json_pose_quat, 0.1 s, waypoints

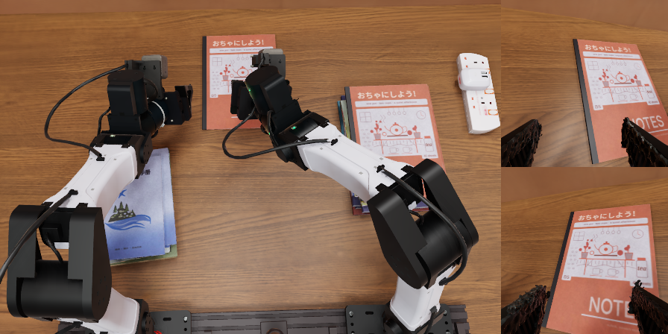R 469 23 131, 77 29 -58, 16 -95 -26, 61. L 463 179 127, 76 -29 -58, -16 -95 27, 61. Camera 32 35 897, 32 -1 -95, -3 -100 0
{"right": {"position": [0.469, 0.023, 0.131], "rotation": [0.155, -0.887, -0.016, -0.434], "gripper": 0.061}, "left": {"position": [0.463, 0.179, 0.127], "rotation": [0.158, 0.889, -0.012, 0.430], "gripper": 0.061}}

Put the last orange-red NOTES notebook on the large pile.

{"right": {"position": [0.515, -0.008, 0.116], "rotation": [0.163, -0.890, -0.038, -0.425], "gripper": 0.062}, "left": {"position": [0.513, 0.146, 0.116], "rotation": [0.135, 0.892, -0.003, 0.431], "gripper": 0.062}}
